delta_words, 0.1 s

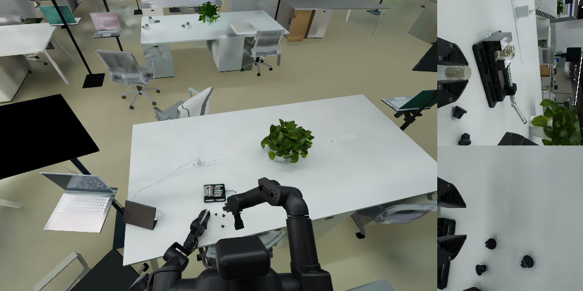R 85 1230 525, -6 94 34, -97 3 -25, 39. L -52 1286 521, 40 21 89, 91 0 -41, 21. Camera 1301, 1 76 65, 100 -2 0

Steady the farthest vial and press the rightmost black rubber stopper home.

R left 9 down 5 near 11 tipnear 4 ccw 2 open 1 L right 0 tipaway 0 close 21
